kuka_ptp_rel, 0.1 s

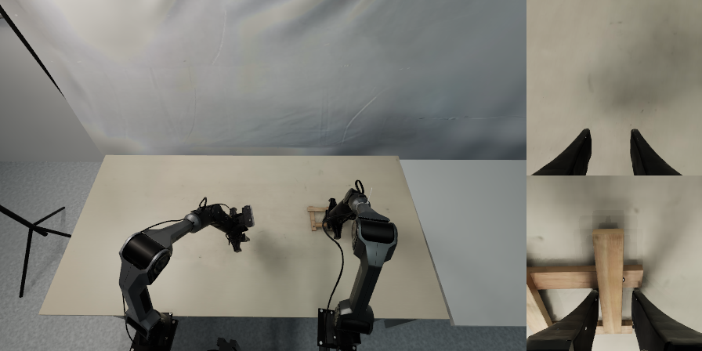R joints -9 118 -68 21 49 66, 355 -297 14, 0 27 -96, -100 2 0, 32. L joints -31 109 -64 -38 38 79, 296 24 69, 6 -45 -89, -99 -16 2, 35. Camera -99 -50 1043, 56 1 -83, 0 -100 -1

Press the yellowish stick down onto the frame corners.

R: PTP_REL {A1 -0.06, A2 -0.59, A3 -0.16, A4 -0.07, A5 0.57, A6 0.10}
R: GRIP(38.1)
L: GRIP(35.2)
